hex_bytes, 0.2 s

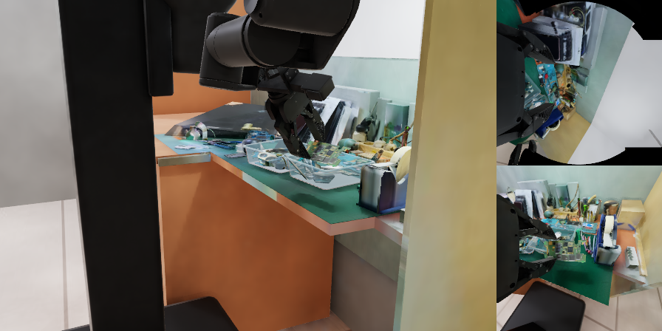R 138 217 950, 46 79 40, -61 61 -51, 51. L 136 121 1318, 90 37 -25, -8 -41 -91, 99. Camera 322, 0 26 97, 100 0 0

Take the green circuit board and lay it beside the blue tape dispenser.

72C7617AAAA4783735A0E6DBA2C88E5766726BB397
